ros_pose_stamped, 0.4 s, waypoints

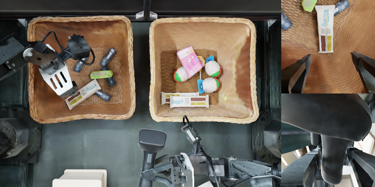R -54 8 240, -1 100 -2, 0 -2 -100, 38. L 175 236 139, -24 -16 -96, -79 -55 29, 62. Camera 115 20 801, 5 0 -100, 1 -100 0
right_pose: {position: {x: -0.0541, y: 0.0082, z: 0.2396}, orientation: {x: -0.713, y: -0.004, z: 0.006, w: 0.701}}
right_gripper: {position: 0.0376}
left_pose: {position: {x: 0.1745, y: 0.2356, z: 0.1389}, orientation: {x: 0.876, y: -0.459, z: -0.070, w: 0.129}}
left_gripper: {position: 0.0616}

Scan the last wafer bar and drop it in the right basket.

right_pose: {position: {x: -0.0541, y: 0.0082, z: 0.2396}, orientation: {x: -0.713, y: -0.004, z: 0.006, w: 0.702}}
right_gripper: {position: 0.0000}
left_pose: {position: {x: 0.1657, y: 0.1981, z: 0.0300}, orientation: {x: 0.879, y: -0.457, z: 0.020, w: 0.133}}
left_gripper: {position: 0.0619}
